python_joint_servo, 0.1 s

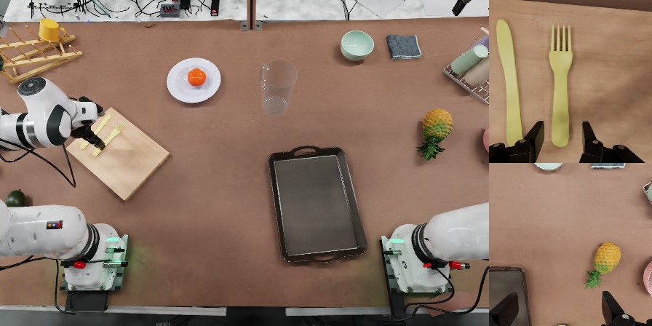R joints 4 -1 -8 -90 1 83 -7, 520 -545 477, -10 1 -99, 8 -100 -2, 89. L joints 4 -2 3 -163 3 161 37, 356 575 64, 0 1 -100, -54 -84 0, 45. Camera -89 14 1026, 36 2 -93, 0 -100 -2
right.servo_j([0.078, -0.012, -0.136, -1.564, 0.023, 1.450, -0.121])
right.gripper.move(0.089)
left.servo_j([0.065, -0.041, 0.060, -2.852, 0.050, 2.815, 0.650])
left.gripper.move(0.045)

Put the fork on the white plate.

left.servo_j([0.064, 0.062, 0.060, -2.817, 0.004, 2.884, 0.706])
